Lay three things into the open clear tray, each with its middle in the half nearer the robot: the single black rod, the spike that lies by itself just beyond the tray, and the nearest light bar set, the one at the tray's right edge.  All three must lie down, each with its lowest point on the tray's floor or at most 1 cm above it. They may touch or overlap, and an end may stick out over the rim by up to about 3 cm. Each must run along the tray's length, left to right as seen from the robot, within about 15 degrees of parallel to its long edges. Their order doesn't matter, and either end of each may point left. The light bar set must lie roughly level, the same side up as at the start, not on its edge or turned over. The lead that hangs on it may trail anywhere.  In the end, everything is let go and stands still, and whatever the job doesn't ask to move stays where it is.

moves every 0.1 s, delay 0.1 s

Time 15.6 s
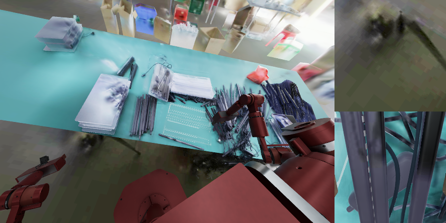C557 R616680343499600500597501523066e635622275 L364695279474579555590498544074e409636171 E472560

R500504500
R500505500
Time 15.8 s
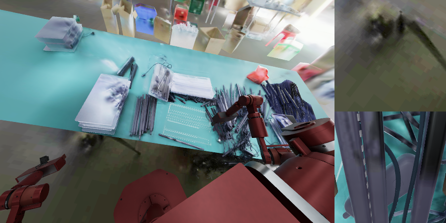C557 R616681342499600500597501523066e635622275 L364695279474579555590498544074e409636171 E472560

R499503500500500500460
R499501500500500500460
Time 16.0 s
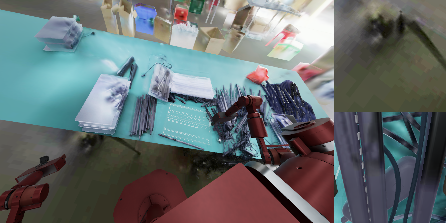C557 R616682342499600500597501523060e635622274 L364695279474579555590498544074e409636171 E472560

R500500500500500500460
R500500500500500500460
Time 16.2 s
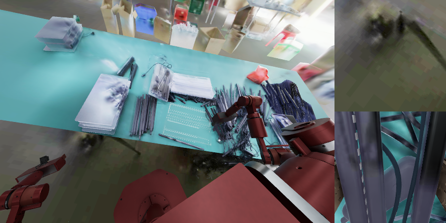C557 R616682342499600500597501523055e634623274 L364695279474579555590498544074e409636171 E472560

R500500500500500500460
R496498499
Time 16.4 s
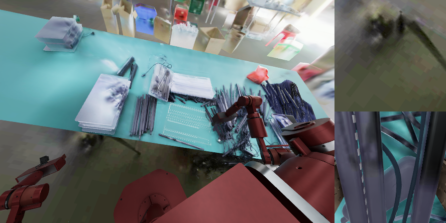C557 R616682342499600500597501523055e634623274 L364695279474579555590498544074e409636171 E472560

R492495498
R490494497
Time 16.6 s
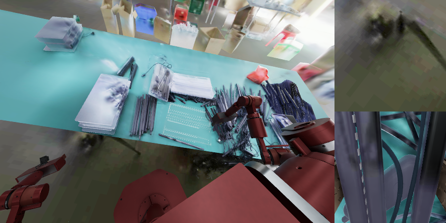C557 R615682342500600500597500523055e634623274 L364695279474579555590498544074e409636171 E472560

R489495497
R488495498
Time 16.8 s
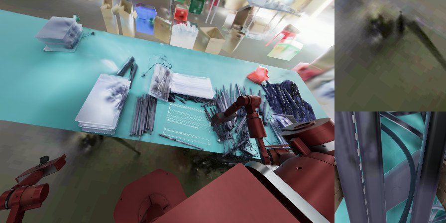C557 R613681341499600500597501523055e633623274 L364695279474579555590498544074e409636171 E472560

R483485496500496500490
R479475495501493500490
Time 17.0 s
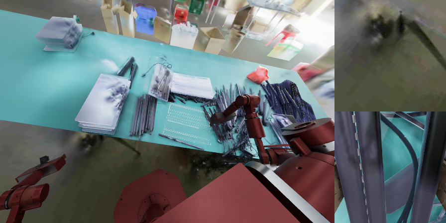C557 R610679340500600499597501525055e632624275 L364695279474579555590498544074e409636171 E472560

R483477496501490500490
R488481497500488500490
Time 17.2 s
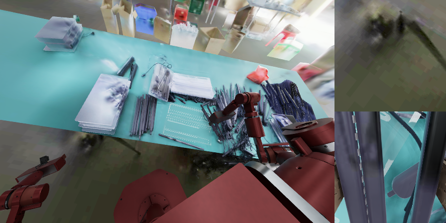C557 R605674339499600500595501531055e632624277 L364695279474579555590498544074e409636171 E472560

R494490499500493500490
R499497500
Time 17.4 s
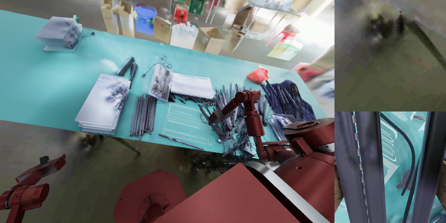C557 R603670338499600500593501538055e632623278 L364695279474579555590498544074e409636171 E472560

hold
hold
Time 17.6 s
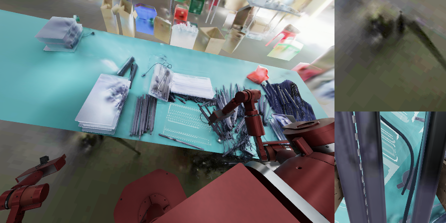C557 R603670339499600500592501539055e632623279 L364695279474579555590498544074e409636171 E472560

R492501500500494500490
R485501499500489500490
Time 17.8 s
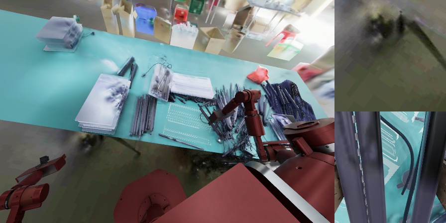C557 R602670338499600500591501540055e632623279 L364695279474579555590498544074e409636171 E472560

R477501499500483500490
R472501498500479500490
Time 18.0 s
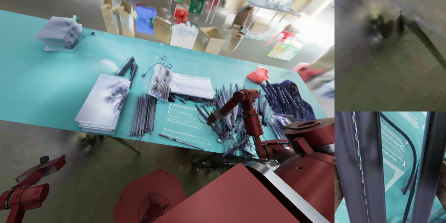C557 R599670338500600500587500550055e631623280 L365695279474579555590498544074e409636171 E472560

R470501498500478500490
R469501498500477500490
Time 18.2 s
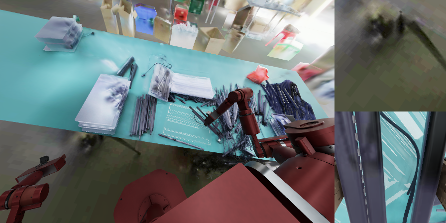C557 R593671338500600500577500564055e629624283 L365695279474579555590498544074e409636171 E472560

R469501498500478500490
R470501498500478500490
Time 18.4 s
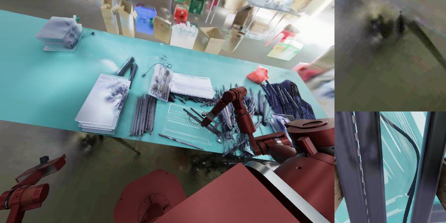C557 R586671338500600500564500577055e626625285 L365695279474579555590498544074e409636171 E472560

R471502498500477500490
R472504498500477499490
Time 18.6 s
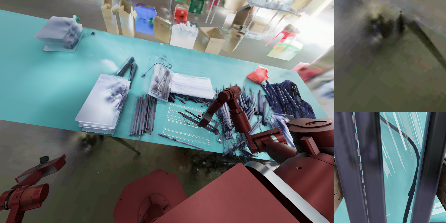C557 R579671337500600500550500587055e623625288 L365695279474579555590498544074e409636171 E472560

R477506499500480500490
R482508500500481500490
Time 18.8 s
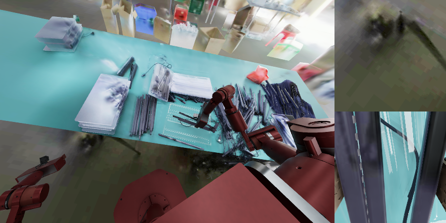C557 R574672337500600500534500594055e620625290 L365695279474579555590498544074e409636171 E472560

R486515500500490500490
R488522499
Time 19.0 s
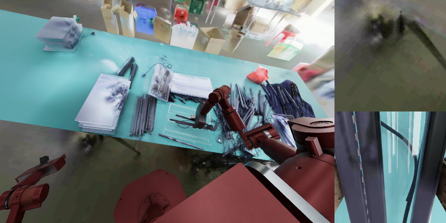C557 R570675337500600500522500597055e619626291 L365695279474579555590498544074e409636171 E472560

R493522498
R498519499
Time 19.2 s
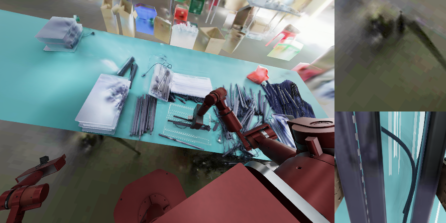C557 R567679337500600500522500598055e617627290 L365695279474579555590498544074e409636171 E472560

R500512500
R500507500
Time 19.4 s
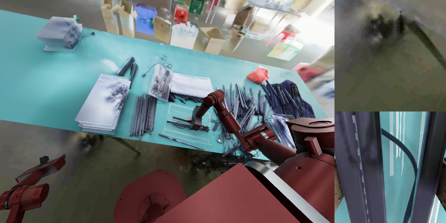C557 R567683337500600500522500598055e617627289 L365695279474579555590498544074e409636171 E472560

R500503500
hold
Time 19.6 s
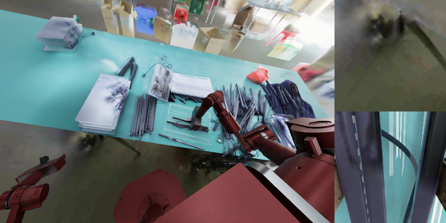C557 R567684337500600500522500598055e617627289 L365695279474579555590498544074e409636171 E472560

hold
hold
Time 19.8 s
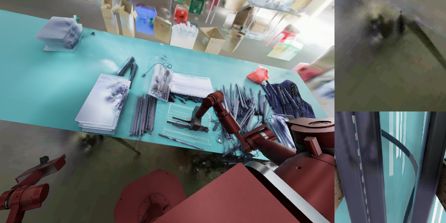C557 R567684337500600500522500598055e617627289 L365695279474579555590498544074e409636171 E472560

R500500500500499500514
R500500500500499500512
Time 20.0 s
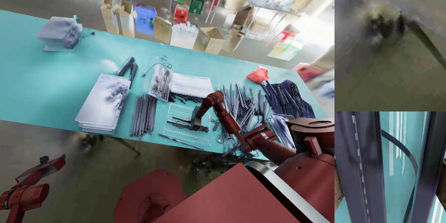C557 R567684337500600500522500598058e617627289 L365695279474579555590498544074e409636171 E472560

R500500500500500500505
hold
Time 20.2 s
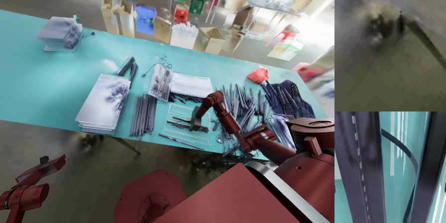C557 R567684337500600500521500598068e617627289 L365695279474579555590498544074e409636171 E472560

hold
hold
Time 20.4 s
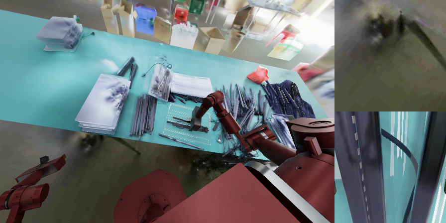C557 R567684337500600500521500598067e617627289 L365695279474579555590498544074e409636171 E472560

R500485500
R499470500
R493470519502504503492
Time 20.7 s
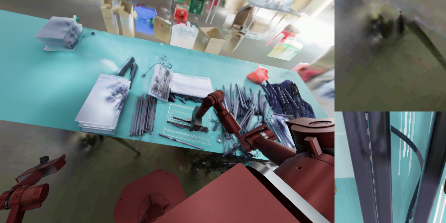C557 R567680336500600499521501598067e617627290 L365695279474579555590498544074e409636171 E472560

R489473538503508506492
R485480548503510507489
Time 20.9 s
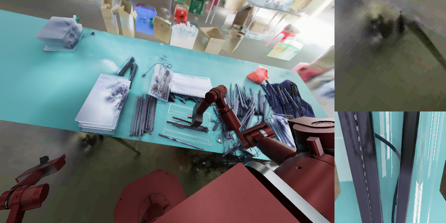C557 R565674342497600501525500597061e615626294 L365695279474579555590498544074e409636171 E472560

R483487552504512508490
R482488554505512509488
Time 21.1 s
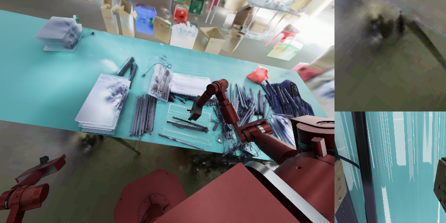C557 R563670353492600504533499594053e611624299 L365695279474579555590498545074e409636171 E472560

R483488554504511509490
R483488554504511508489
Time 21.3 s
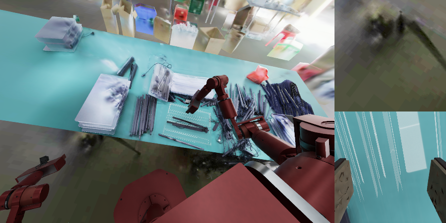C557 R559668365486599508542498591044e608622304 L365695279474579555590498545074e409636171 E472560

R483487554504512508490
R483488551504511508489
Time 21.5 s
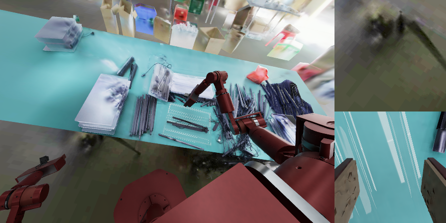C557 R556666376481597513550498587036e603619309 L365695279474579555590498545074e409636171 E472560

R485489548504510507491
R489491535502508506494
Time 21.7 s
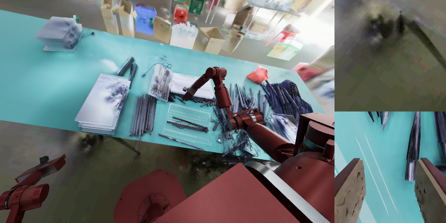C557 R552664387477596517557499582028e599617314 L365695279474579555590498545074e409636171 E472560

R492494524502505504500
R496497512501502502500e489497503
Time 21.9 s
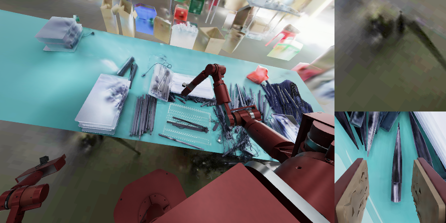C557 R550662394474594520561500579025e596614316 L365695279474579555590498545074e409636171 E472560

R498498503e493500499
R499500500
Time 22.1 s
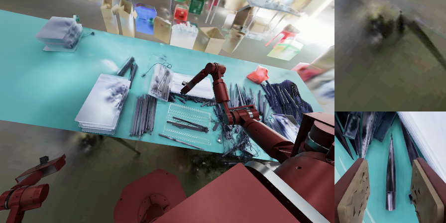C557 R550661397473594521562500578024e594614317 L365695279474579555590498545074e409636171 E472560

hold
hold
